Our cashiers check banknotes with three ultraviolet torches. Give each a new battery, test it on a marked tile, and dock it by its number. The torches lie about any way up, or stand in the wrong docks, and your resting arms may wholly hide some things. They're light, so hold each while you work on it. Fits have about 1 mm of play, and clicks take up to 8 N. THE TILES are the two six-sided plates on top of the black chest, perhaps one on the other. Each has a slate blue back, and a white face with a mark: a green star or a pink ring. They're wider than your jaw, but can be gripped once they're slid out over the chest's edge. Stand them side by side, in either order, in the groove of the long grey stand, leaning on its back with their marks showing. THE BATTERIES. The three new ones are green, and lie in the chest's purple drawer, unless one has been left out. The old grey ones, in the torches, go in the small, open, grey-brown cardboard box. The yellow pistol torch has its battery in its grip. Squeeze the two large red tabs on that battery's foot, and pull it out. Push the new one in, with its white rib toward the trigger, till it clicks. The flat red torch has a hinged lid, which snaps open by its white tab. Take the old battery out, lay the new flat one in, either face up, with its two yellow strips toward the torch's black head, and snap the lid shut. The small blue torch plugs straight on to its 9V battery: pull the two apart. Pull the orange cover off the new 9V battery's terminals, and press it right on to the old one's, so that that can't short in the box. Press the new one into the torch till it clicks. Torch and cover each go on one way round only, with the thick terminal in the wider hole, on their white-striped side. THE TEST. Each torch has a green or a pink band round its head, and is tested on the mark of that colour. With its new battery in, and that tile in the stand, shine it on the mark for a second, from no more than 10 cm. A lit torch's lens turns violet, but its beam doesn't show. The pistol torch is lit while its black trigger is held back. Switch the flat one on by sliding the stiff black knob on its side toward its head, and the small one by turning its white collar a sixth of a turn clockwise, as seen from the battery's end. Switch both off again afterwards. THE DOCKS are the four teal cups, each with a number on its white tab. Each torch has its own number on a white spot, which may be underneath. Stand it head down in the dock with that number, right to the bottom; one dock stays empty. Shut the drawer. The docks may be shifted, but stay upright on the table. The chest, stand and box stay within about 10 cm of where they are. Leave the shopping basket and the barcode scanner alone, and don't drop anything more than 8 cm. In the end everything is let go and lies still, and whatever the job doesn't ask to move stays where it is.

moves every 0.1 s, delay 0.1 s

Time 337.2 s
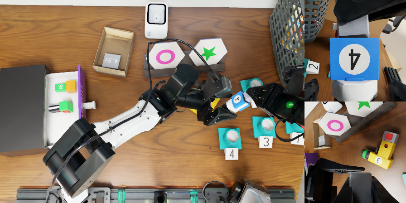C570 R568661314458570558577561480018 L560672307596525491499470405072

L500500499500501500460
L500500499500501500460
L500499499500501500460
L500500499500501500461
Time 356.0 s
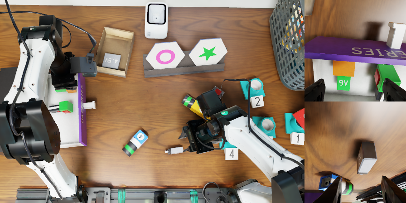C570 R528713286452587485528499404039 L436697335504600500518499402059

L488508509499504502500
L488508508499503502500
L489505509501503502500
L489503509501503502500
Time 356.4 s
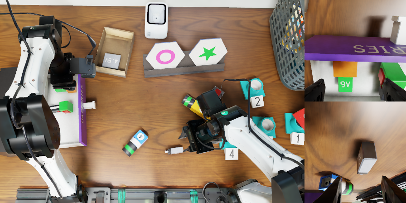C570 R528713286452587485528499404039 L434700336503600497514497401059

L490503509501503502500
L490505509500503502500
L491504508501502502500
L492501507
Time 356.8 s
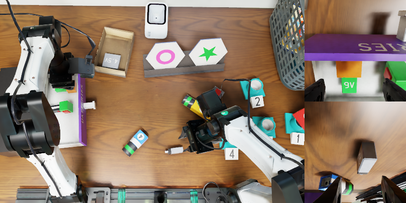C570 R528713286452587485528499404039 L433702337502600497512497401059

L493499505
L494499504
L494499504
L495499504
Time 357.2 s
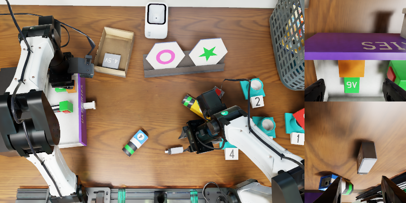C570 R528713286452587485528499404039 L432702338501600498511498401059

L497499503
L499499502
hold
hold
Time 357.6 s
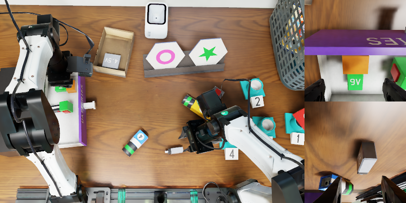C570 R528713286452587485528499404039 L431702339500600499511499401059

hold
L498510496500500498500
L495520492500500497500
L497527489498500496500
L502527486496500495500
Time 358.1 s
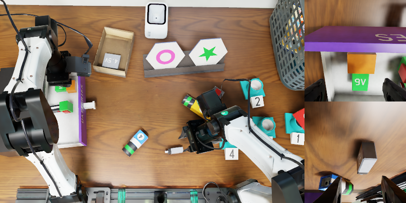C570 R528713286452587485528499404039 L429705340500600501512501401059

L506525491498501496500
L507525491497501496500
L507521490496500496500
L507519492497500496500
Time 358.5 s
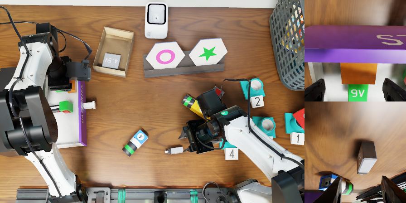C570 R528713286452587485528499404039 L428711339501600501511501401059

L507517494498500496500
L507517493497500496500
L507517492497500496500
L507516493497500497500
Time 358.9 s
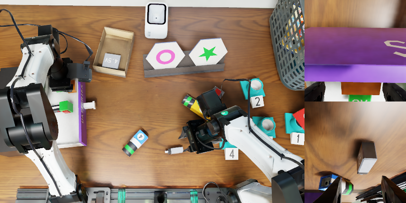C570 R528713286452587485528499404039 L428714340501600501511501401059

L506516493497500497500
L506513492497500497500
L507510491497500497500
L507508491497500497500
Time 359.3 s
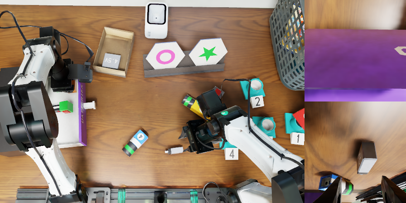C570 R528713286452587485528499404039 L428716340501600501511500401059

L507508491497500497500
L507508491498500497500
L507508492498500497500
L506505494498500497500
L504501497
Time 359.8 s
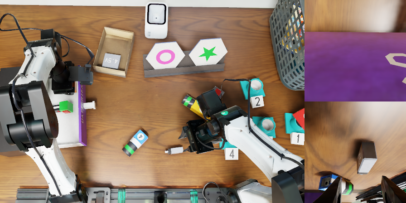C570 R528713286452587485528499404039 L429718339502600499511499401059

L503501498
L502501498
hold
hold
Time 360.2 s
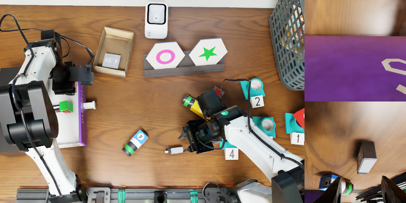C570 R528713286452587485528499404039 L429718338504600499511498401059

hold
L500500500500500500460
L500500500500500500460
L500500500500500500462
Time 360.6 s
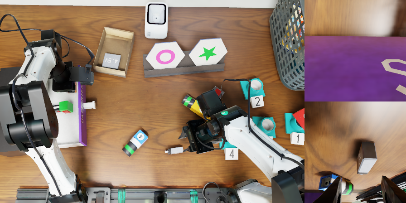C570 R528713286452587485528499404039 L429718338504600499511498401038

L500500500500500500462
L500500500500500500462
hold
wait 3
R497496502505493497519 L500485500
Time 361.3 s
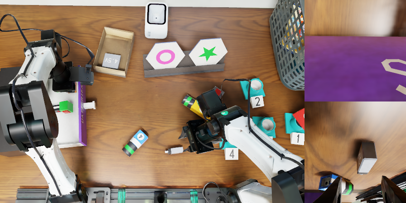C570 R528713286452587485528499404039 L429718338504600499511498401038

R493492505509487494519 L500470500
R491489508513482492509 L500456503
R491490509515480491500 L498444514507500502490
R496495506512485492500 L497451516509500502490
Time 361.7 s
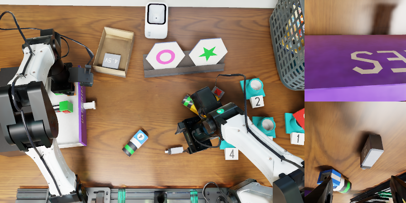C570 R525709288457589487538505408058 L430714335505599491511490401038

R496496506512485491500 L497448515510500502490
R495494506513483490500 L497444512508500502490
R495494506511486492500 L498452512508500502490
R495494508512485492500 L502454513509495500490
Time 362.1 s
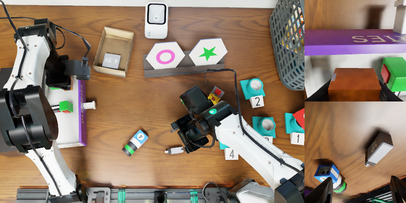C570 R523706290465593492552512416058 L430703336505599491511491401038

R495494507513483490500 L508456508506490497490
R492492509515479489500 L515463507505483493490
R492492510516478488500 L519472509504478491490
R493493510516478487500 L523479506501475490490
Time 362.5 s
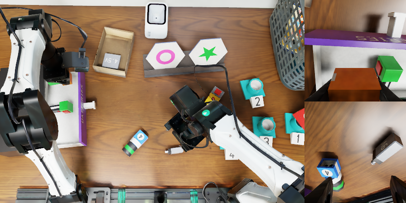C570 R520702292472596499566519428058 L432695336510599492521490403038

R494495510516478486500 L525481506500474490490
R494496511516479486500 L526484506499474489490
R494495512516479485500 L526485505497474489490
R494495512516478485500 L526486504495474489490
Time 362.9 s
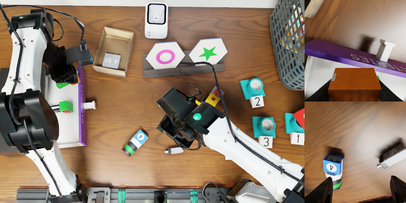C570 R516698294480598510582522447058 L439693336522597492542483411038

R493494512516478485500 L527487505494474489490
R493494512516478485500 L527488505493474489490
R493494512517478485500 L526489505492474489490
R493493512517478485500 L526490505490475489490
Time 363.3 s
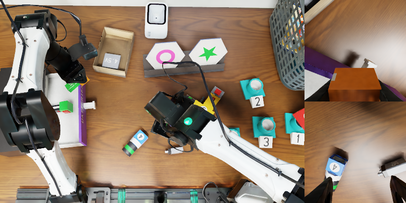C570 R513694296487597522593520469058 L446692336534594491560471426038

R492493513517478485500 L526491504489475489490
R490492514517478485500 L526492504488475490490
R490492514517478485500 L526491504488476490490
R489491514518478485500 L527491502486476490490
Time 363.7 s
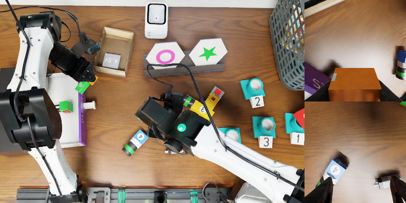C570 R510691299491593535599512492058 L453691336545589489573457447038

R489490514518478485500 L527493501485477489490
R489490513518478485500 L526494500483477490490
R489490513518478485500 L526495499482478490490
R488490513518478485500 L526496498480478490490
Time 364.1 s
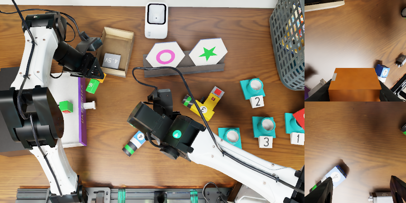C570 R506687302491587548599502515058 L460690336555583488577444470038

R489489512518478484500 L526495497480478490490
R491490510517478484500 L526495497479479490490
R491490509517478484500 L526495498479479490490
R492490508517478483500 L526495499479480491490
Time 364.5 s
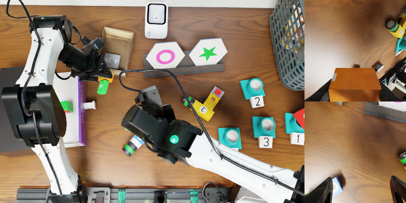C570 R502683305487580559594491533058 L466689335564576485576435495038

R494492506517478483500 L525495499478481491490
R495492505517478483500 L525495500478481491490
R495492505517479483500 L525495500478481491490
R495492504517479482500 L525495499477482492490
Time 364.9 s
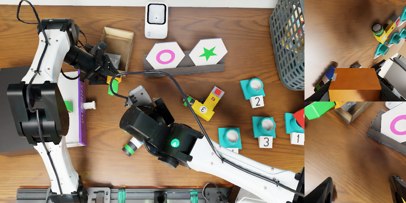C570 R497677309480569569582473550058 L474689334573566482568432526038

R494493504517478482500 L525494500477483492490
R494493503517478482500 L524495501476483492490
R494494503517478482500 L524495501476484492490
R495501505513483484500 L517495501482488494490
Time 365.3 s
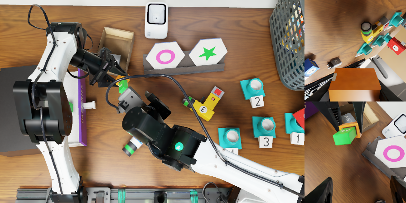C570 R493672312471558576567455560058 L481689333580557481557437552038

R496507506508488486500 L511495501489492496490
R497512506504492489500 L505495502495496497490
R497515506502494492500 L503496502498498498490
R496518506501495493500 L503497503
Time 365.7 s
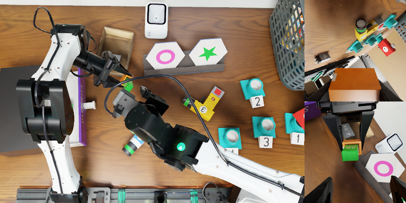C570 R491669314466552578555444561058 L484688333583552480551442563038

R495521506500495493500 L503497503
R495523506500495493500 L502497502
R496523504499496493500 L502498502
R498522501498497494500 L501498502
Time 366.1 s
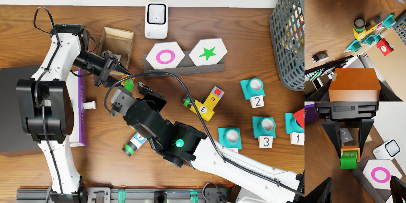C570 R490669317464550579552441561058 L484688334584551481550442564038

R499521500498498495500 L501499501
R500519500498498496500 L500499502
R500519500498499496500 L500498501
R500519499498499495500 L500498501
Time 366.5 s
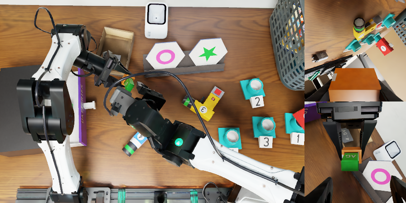C570 R489670317464551578550440562058 L485688334584551481550442564038

R500516499498499496500 L500499502
R500509499 L500499501
R499503499
hold
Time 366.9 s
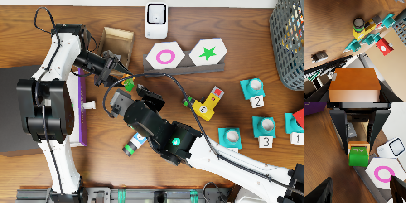C570 R489674317465553577548439564058 L485688334584551481550442564038

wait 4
R494502509499501501500
R488504516497503502500
R489501516497503502500
R489496516499502504500
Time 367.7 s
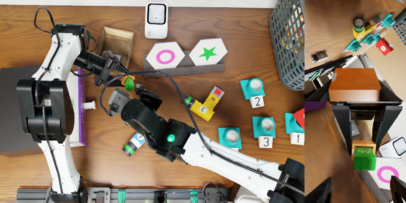C570 R488678319467556576547440565058 L485688334584551481550442564038

R491494516500502505500
R491497516500502505500
R493495512500501504500
R494494510500501504500
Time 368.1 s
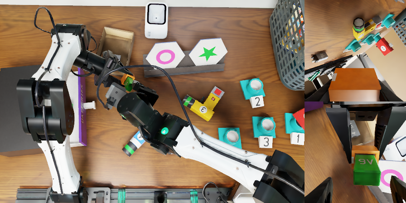C570 R486681323468557576548441565058 L485688334584551481550442564038

R494492510501501504500
R494494510501501504500
R495496510501501503500
R495496510501501503500
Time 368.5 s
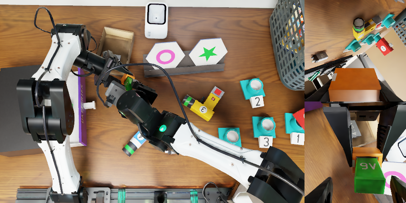C570 R485683325468557575549442565058 L485688334584551481550441564038

R495497509501500503500
R496495508
R497493506
R498493504
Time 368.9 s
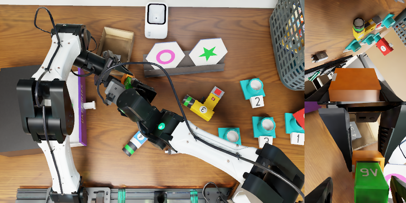C570 R484684326467557576550442565058 L485688334584551481550441564038

R497493503
R498493504
R498493504
R498493504
R498494503
R498496501
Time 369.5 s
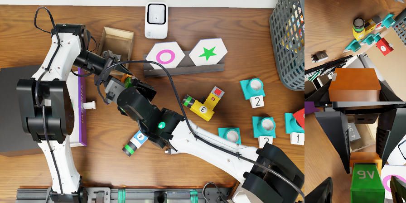C570 R484683327466556576550443565058 L485688334584551481550441564038

R499498501
hold
hold
hold
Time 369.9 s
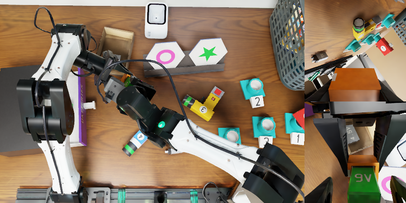C570 R484682327466555576550443565058 L485688334584551481550441564038

hold
R500501500500501500460
R500500500500501500460
R500500500500501500463
R500501498500500500473
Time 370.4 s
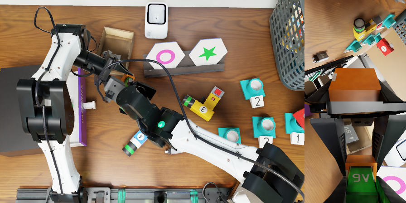C570 R484682328467555576551442564027 L484688334584551481550442564038

R500501498500500500474
R500501498500500500474
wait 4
R500497498 L500500501
R499494496500499501490 L499501501
R498490495501499502490 L498502502500499501490
R497487493501499503490 L497503502
R496483492502498503490 L497504502
R495479490502498504490 L496505502
R494476488503497505490 L496506502500500502490
R492472487503497506490 L495507502
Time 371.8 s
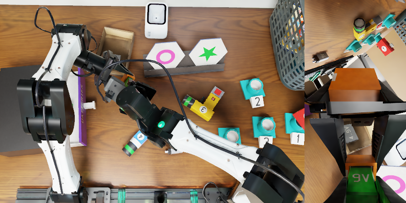C570 R484682328467555577551442564027 L485688334584551480551441563038

R491469486503496506490 L494508503500499503490
R490466484503495507490 L493509504500499503490
R490467487503496507490 L493509503500499503490
R492472489503497507490 L493508501498499503490
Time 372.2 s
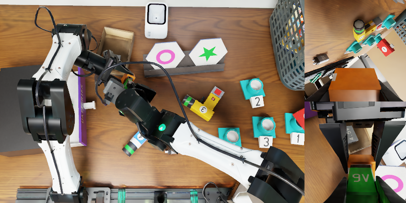C570 R483679325466554577551442564027 L485688334583552481551440562038

R495474491503498506490 L494508500498499503490
R498474492503498505490 L494508500498499503490
R500475492502499504490 L494508500498499503490
R501476491502499504490 L494508500497499503490
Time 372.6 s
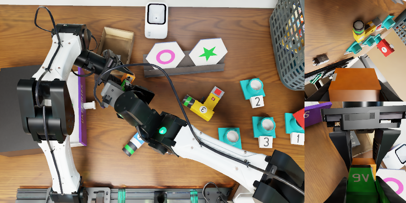C570 R482677323463554576551443565027 L485688335583552482551440562038

R500476492503499505490 L494507499497499503490
R499476494503500505490 L495506499498500502490
R500480496503500504490 L497505500
R500483497502500503490 L499505500
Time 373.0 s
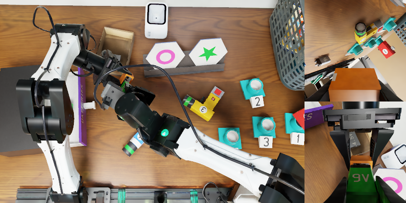C570 R482675321462553576551443565027 L483689335582554482552441562038

R501482498502500503490 L500504500
R500482498503500503490 L500503500
R499482499503500504490
R499487499502500503490
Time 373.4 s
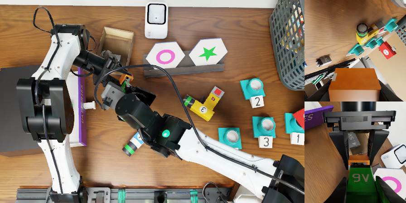C570 R482673321461553576551444565027 L483690335582554481552442563038

R500493501
R500498501
hold
hold
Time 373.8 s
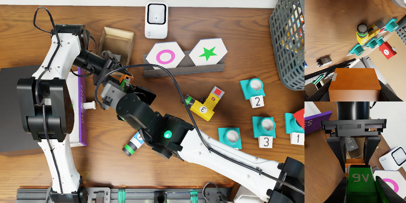C570 R482671321460551576552444564027 L483691335582554481552442563038

R515501497496503502490 L505504498499496506490
R530502494491506503490 L509509497498491512490
R529503493491506503490 L509506493496491512490
R533509494489507505490 L511498489494491513490
